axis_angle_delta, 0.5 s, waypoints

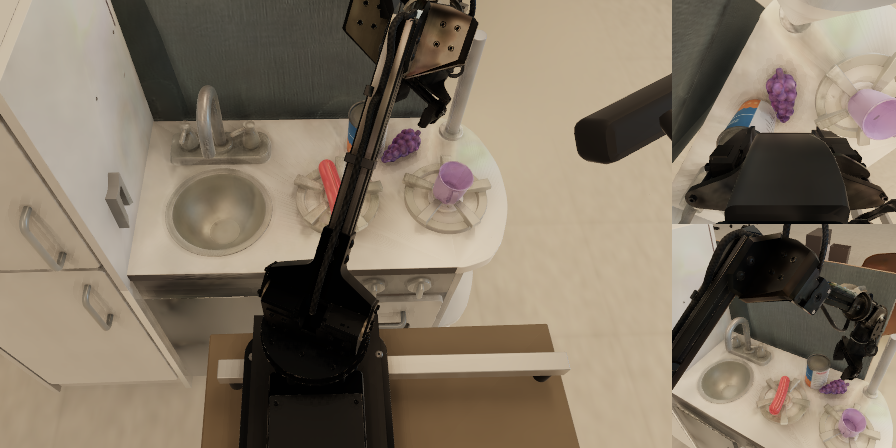R 390 -148 113, -5 15 -99, -80 -59 -5, 50. Camera -200 1 718, 54 -4 -84, -3 -100 3

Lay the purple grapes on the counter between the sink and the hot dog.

position: 1.6 -0.4 -5.9; rotation: -0.58 -0.08 -0.81 2.3
